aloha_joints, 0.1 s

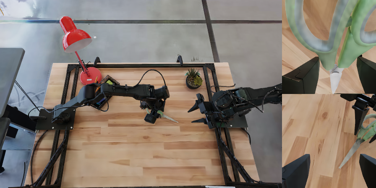R joints 10 30 34 -43 -1 -1, -41 -244 179, -16 75 -65, 98 20 0, 50. L joints 7 138 113 -40 16 -149, 17 -108 46, -23 -44 -87, 88 -47 0, 36. Camera -305 23 1026, 42 -2 -91, -2 -100 1
[0.118, 2.406, 1.980, -0.703, 0.287, -2.598, 0.45, 0.174, 0.531, 0.586, -0.751, -0.021, -0.019, 0.62]

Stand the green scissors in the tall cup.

[0.123, 2.389, 1.981, -0.715, 0.294, -2.592, 0.00, 0.174, 0.531, 0.586, -0.751, -0.021, -0.019, 0.62]
